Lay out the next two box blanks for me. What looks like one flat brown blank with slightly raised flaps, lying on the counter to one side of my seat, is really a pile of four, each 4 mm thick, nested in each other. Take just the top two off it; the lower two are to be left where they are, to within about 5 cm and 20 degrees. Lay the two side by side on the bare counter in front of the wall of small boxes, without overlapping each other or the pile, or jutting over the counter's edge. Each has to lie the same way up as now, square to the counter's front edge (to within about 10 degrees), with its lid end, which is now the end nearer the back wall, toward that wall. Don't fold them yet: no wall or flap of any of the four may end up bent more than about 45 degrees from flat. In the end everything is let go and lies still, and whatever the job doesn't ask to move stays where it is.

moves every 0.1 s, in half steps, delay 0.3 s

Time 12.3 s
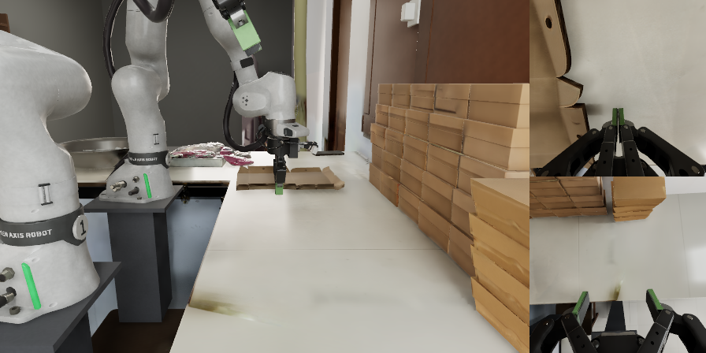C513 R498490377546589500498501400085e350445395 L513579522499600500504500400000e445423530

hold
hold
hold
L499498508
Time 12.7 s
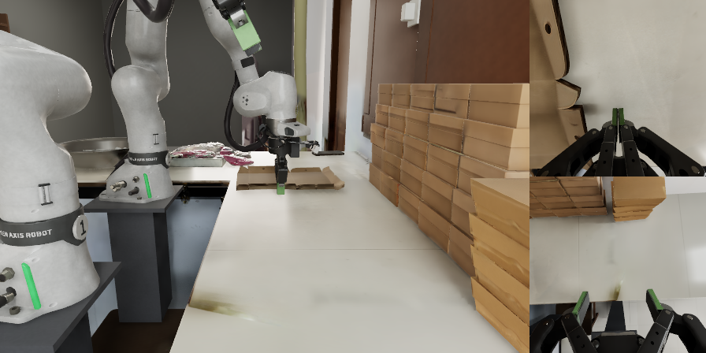C513 R498490377546589500498501400085e350445395 L515579521500600500504500400000e445423530

L498496516
L498494524
L495492530
L496490538
L494490540
L494488542
L492488541
L492486541
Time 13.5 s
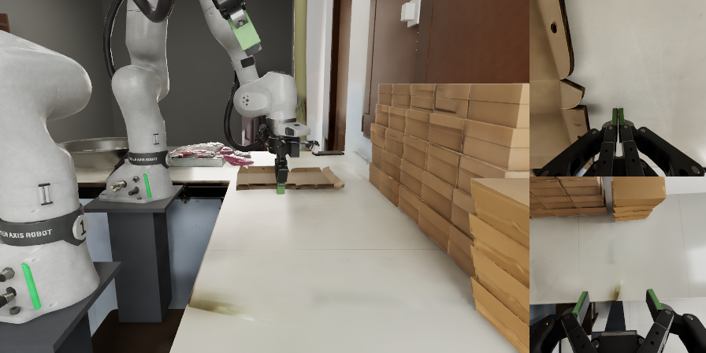C513 R498490377546589500498501400085e350445395 L515579523500600500505500400000e445424530

L490484539
L490484539
L488482539
L488482539
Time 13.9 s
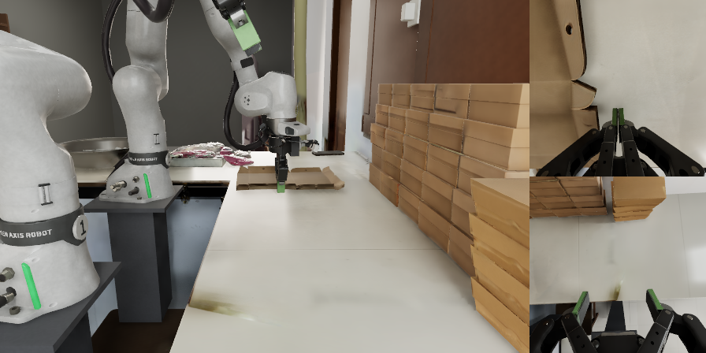C513 R498490377546589500498501400085e350445395 L515579527500600500505500400000e445423532

L486482539
L484482539
L484482539
L482482538
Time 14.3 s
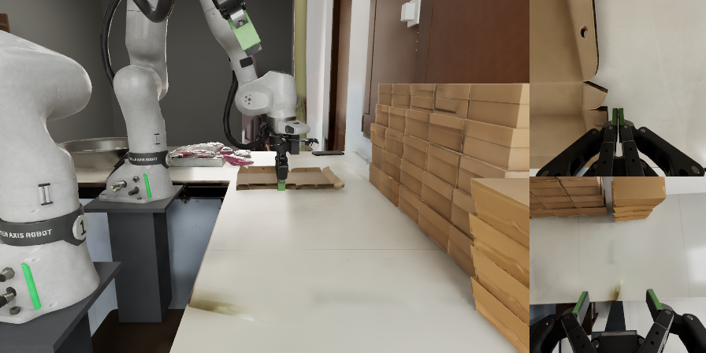C513 R498490377546589500498501400085e350445395 L516579531501600500505500400000e445423533

L480482538
L480484540
L478484540
L478484540
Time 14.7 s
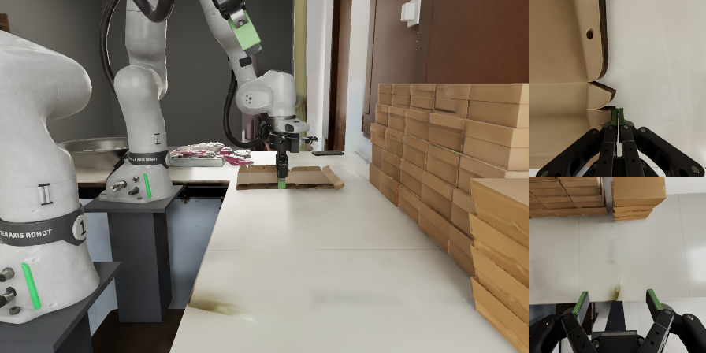C513 R498490377546589500498501400085e350445395 L516578535501600500505500400000e445423534

L478482540
L476482540
L476482538
L476482536
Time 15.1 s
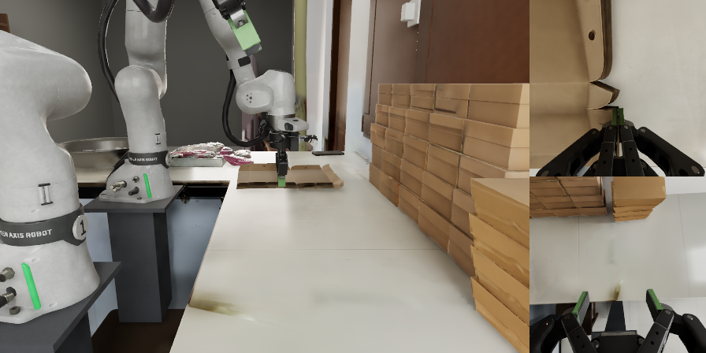C513 R498490377546589500498501400085e350445395 L516577539502600501505501400000e444423535

L476482536
L476484536
L478484536
L478482534
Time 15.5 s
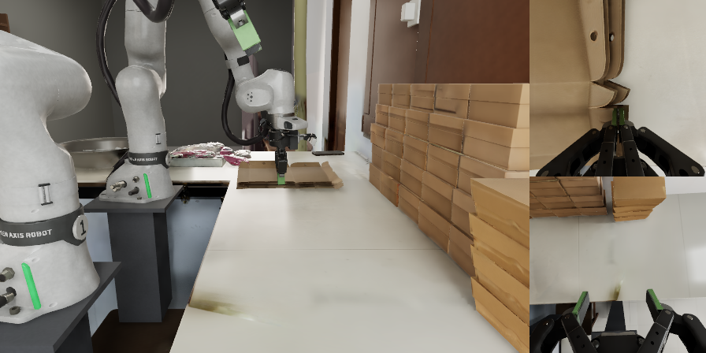C513 R498490377546589500498501400085e350445395 L516577543502600501505501400000e443423536

L479482532
L479482526
L480474518
L481466512
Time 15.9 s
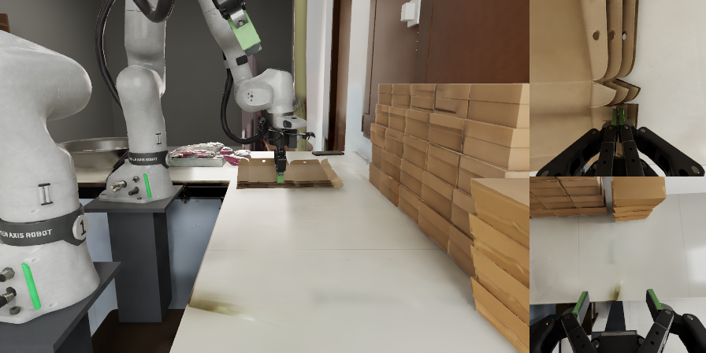C513 R498490377546589500498501400085e350445395 L515576547502600501505501400000e443422536

L483468508
L483472506
L481478506
L481484506
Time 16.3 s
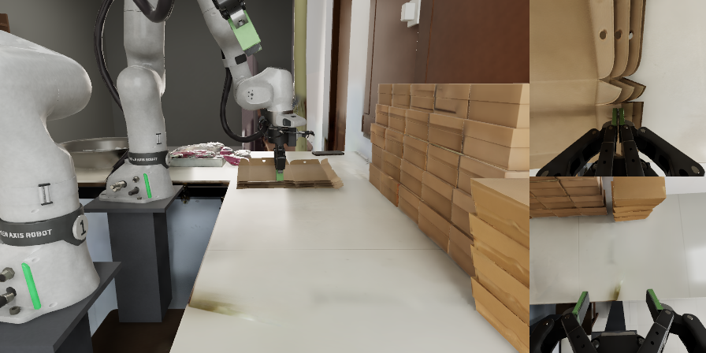C513 R498490377546589500498501400085e350445395 L515575549502600501505501400000e442422537

L479486506
L479488506
L483488506
L487490505
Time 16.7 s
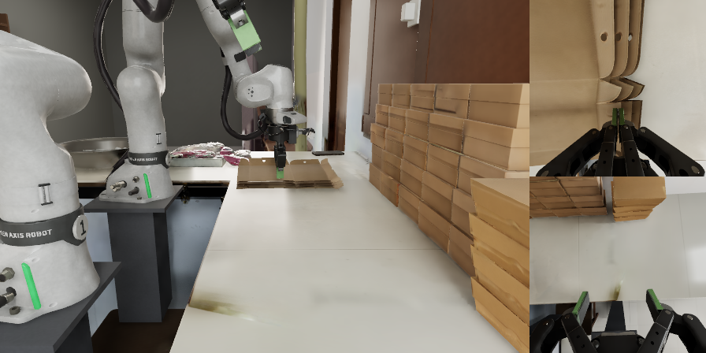C513 R498490377546589500498501400085e350445395 L515573549501600501505501400000e440421537

L492494503
L496498500
hold
hold
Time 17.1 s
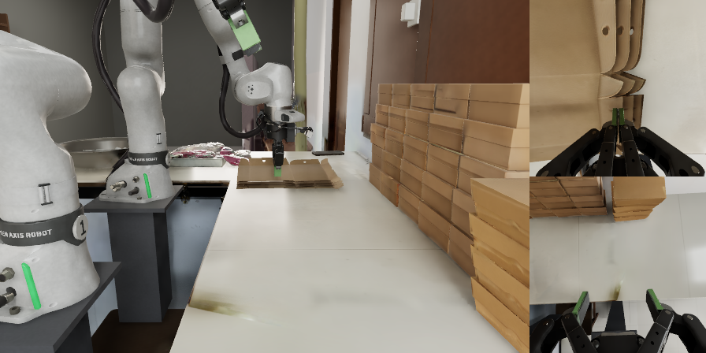C513 R498490377546589500498501400085e350445395 L513572550500600500504500400000e438421537

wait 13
L504500500
L504500500
hold
hold
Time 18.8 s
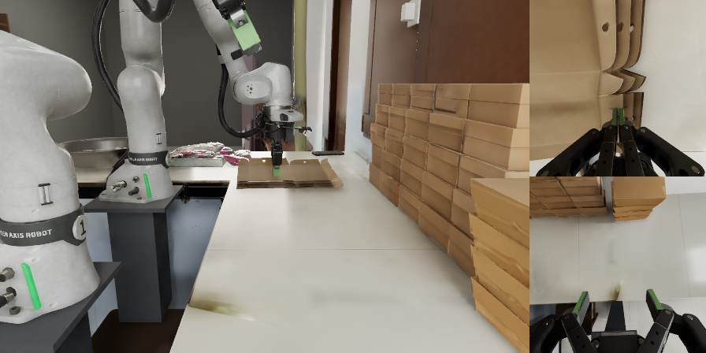C513 R498490377546589500498501400085e350445395 L513572550500600500504500400000e437420537

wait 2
L501484512498500500536
L499470524494500499536
L497444546486500501533
L491422567480502500524
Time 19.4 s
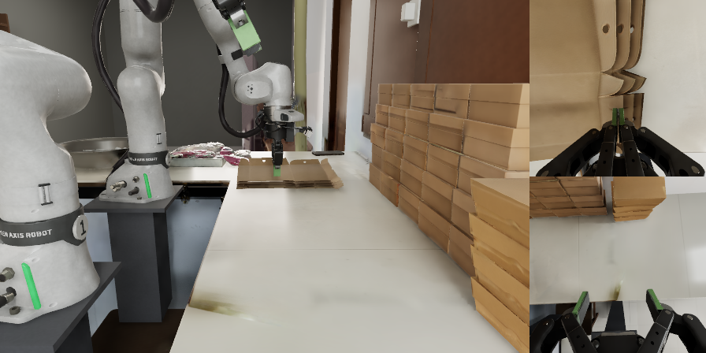C513 R498490377546589500498501400085e350445395 L513572550500600500504500400002e437421537

L489406601468502499515
L487398623458502498506
L487416647448504499500
L489440664440504498500
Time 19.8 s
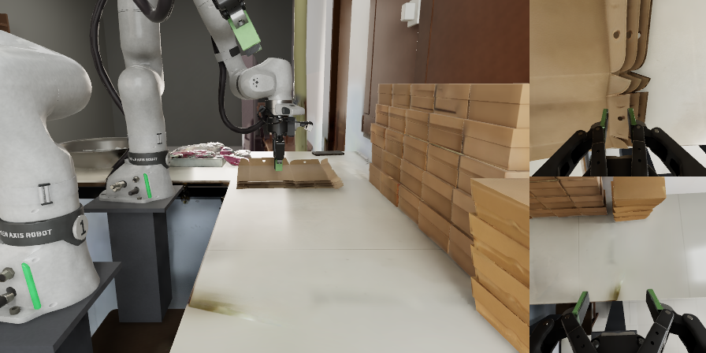C513 R498490377546589500498501400085e350445395 L514566555500600493505493400033e435420538

L494468674436504497500
L499492681434504499500
L506510676438506500500
L510520670439508502500
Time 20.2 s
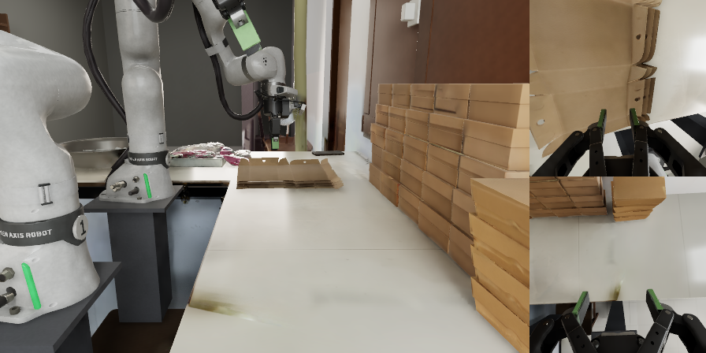C513 R498490377546589500498501400085e350445395 L512553576502594467505467406036e433420545

L513540646446508500500
L513554626452508501500
L509570585466506502500
L509576551476506501500
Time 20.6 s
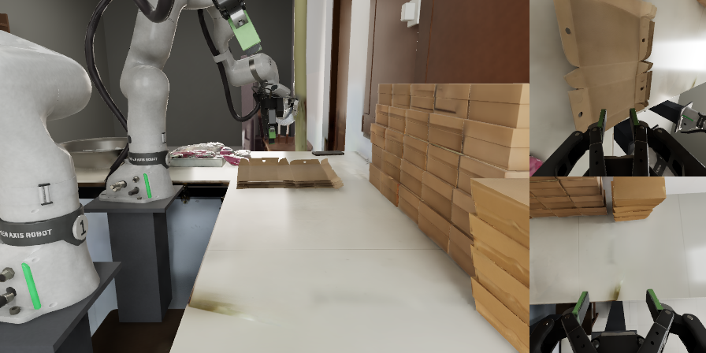C513 R498490377546589500498501400085e350445395 L510551598504582443504442418036e446428558

L506562523486506503500
L503544508492504501500
L499518506494502499500
L495500506
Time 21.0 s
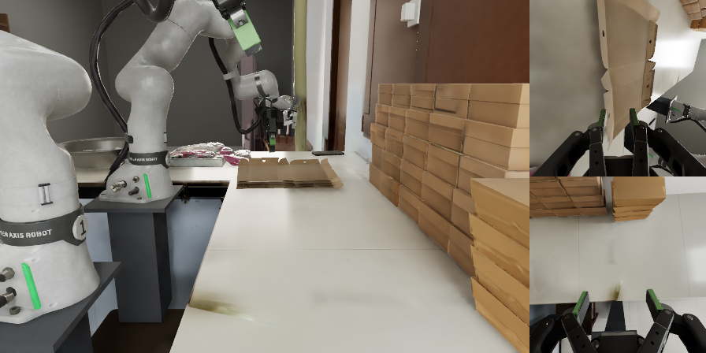C513 R498490377546589500498501400085e350445395 L512562613503569428503428431036e460447576

L493490507
L491488507
L491490505
L490490503
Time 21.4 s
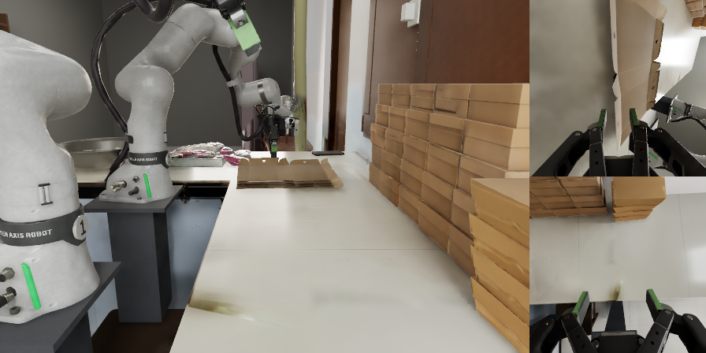C513 R498490377546589500498501400085e350445395 L513567613502568427502427432036e462452579

L490492503
L492494503
L496496502
hold
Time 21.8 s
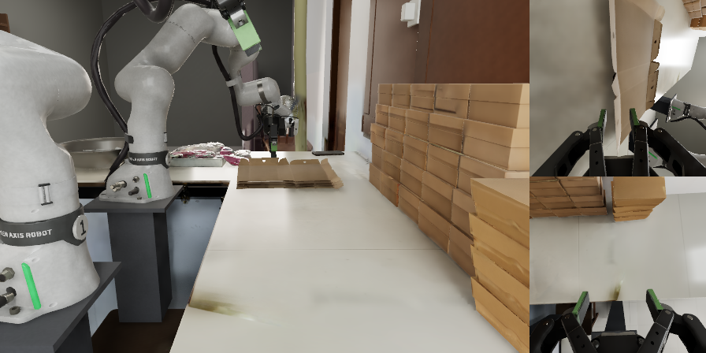C513 R498490377546589500498501400085e350445395 L513566614502567426502426433036e462452579

hold
hold
hold
L496502500
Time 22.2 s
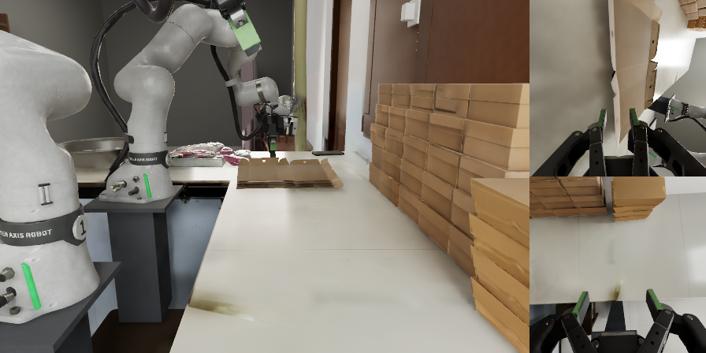C513 R498490377546589500498501400085e350445395 L512565614503566425502425434036e461452580

L496502500
L497510492
L500516484
L500520480
L500522478
L500524480
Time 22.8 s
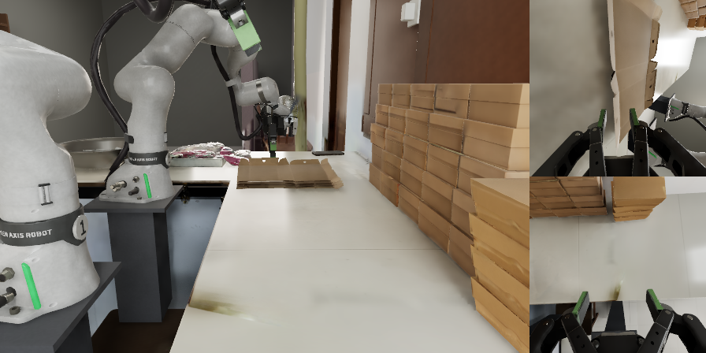C513 R498490377546589500498501400085e350445395 L512566614503566425501425434036e461452580

L500526482
L502526482
L502526482
L501522486
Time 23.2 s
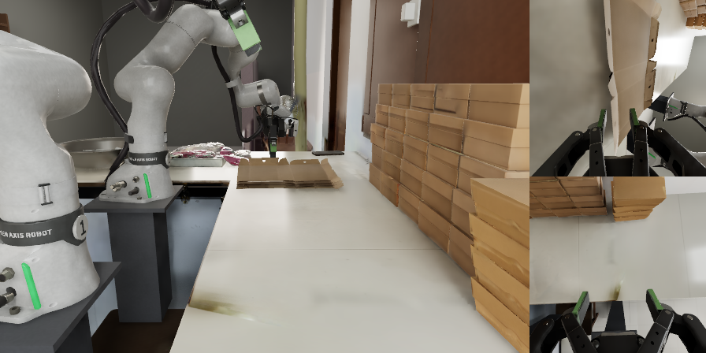C513 R498490377546589500498501400085e350445395 L512567611502565424501424435036e462453580

L503518490
L503514494
L502512496
L502512496
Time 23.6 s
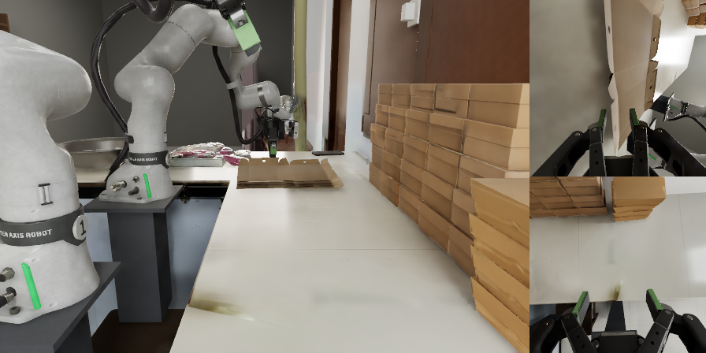C513 R498490377546589500498501400085e350445395 L512569609501565424502424435036e462453579

L502512496
L503508494
L503502494
L502496496
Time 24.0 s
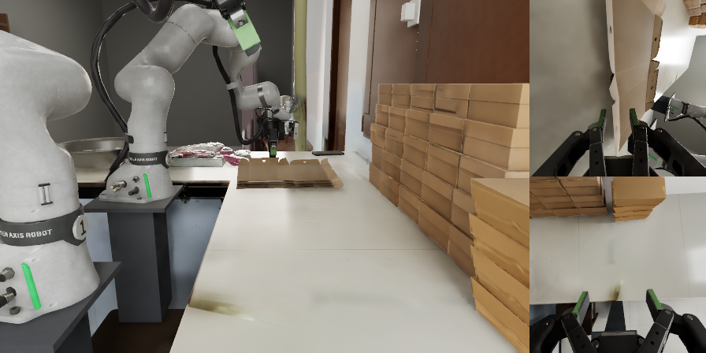C513 R498490377546589500498501400085e350445395 L512570609501566425502425434036e462453579

L502494500
L500492502
L500494502
hold
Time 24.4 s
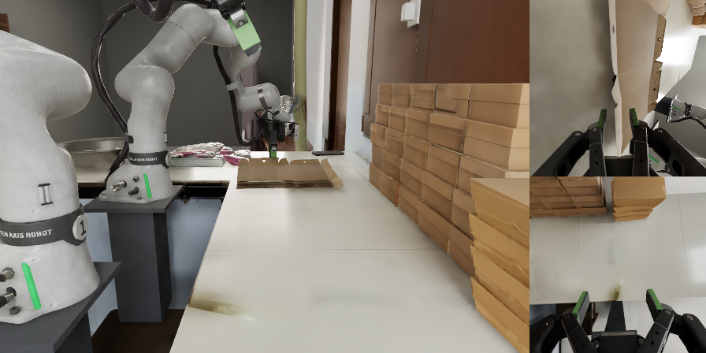C513 R498490377546589500498501400085e350445395 L512571608501567425502425433036e463452579

hold
hold
hold
L500502500500500502464
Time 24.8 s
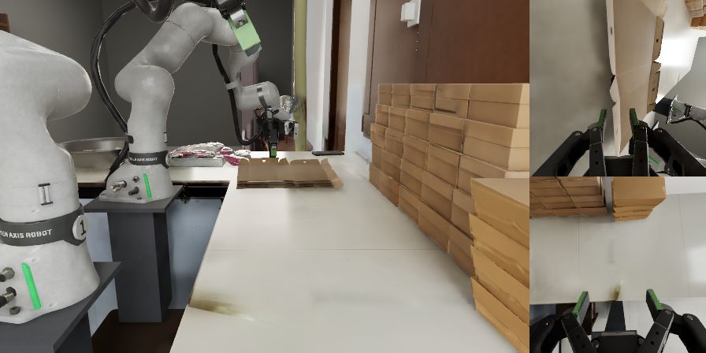C513 R498490377546589500498501400085e350445395 L512570609503567426502426433036e462452578

L500502500500500502464
L500502502500500502467
L500502502500500502477
L500502502500500502486
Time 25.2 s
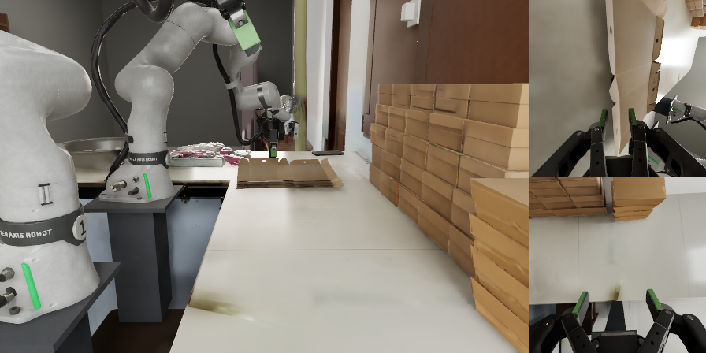C513 R498490377546589500498501400085e350445395 L512570608502567426502426433028e462452578

L500502502500500502495
hold
hold
hold
